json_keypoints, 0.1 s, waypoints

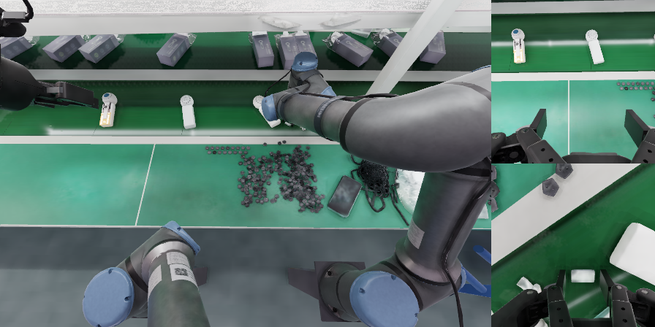R 646 -184 12, 0 0 -100, 54 84 0, 41. L 371 360 431, 49 1 -87, -1 -100 -1, 88. Camera 73 -8 761, 44 2 -90, 1 -100 -1
{"right": {"points": [646.1, -183.3, 132.3, 629.7, -209.4, 12.4, 662.7, -157.9, 12.2]}, "left": {"points": [312.1, 358.9, 535.4, 370.6, 305.9, 430.2, 371.8, 413.5, 431.8]}}

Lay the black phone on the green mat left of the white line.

{"right": {"points": [633.4, -191.6, 181.1, 610.6, -209.4, 60.8, 653.8, -166.9, 61.6]}, "left": {"points": [307.4, 310.1, 508.5, 365.9, 257.0, 403.3, 367.2, 364.6, 404.8]}}
